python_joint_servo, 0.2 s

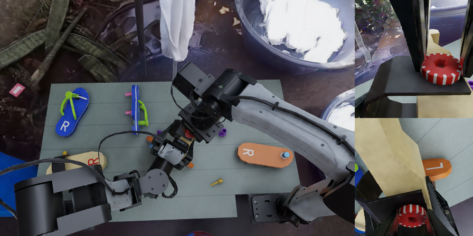R joints 47 102 83 -65 -13 94, 213 -54 273, -10 23 -97, -73 -68 -9, 26. L joints -75 117 31 74 -44 -2, 218 -27 228, 85 -50 -15, -52 -85 -11, 75. Camera 55 3 883, 31 -3 -95, -3 -100 2
right.servo_j([0.816, 1.786, 1.455, -1.141, -0.233, 1.632])
right.gripper.move(0.026)
left.servo_j([-1.307, 2.040, 0.534, 1.293, -0.765, -0.036])
left.gripper.move(0.075)

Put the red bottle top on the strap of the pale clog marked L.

right.gripper.move(0.052)
left.gripper.move(0.034)
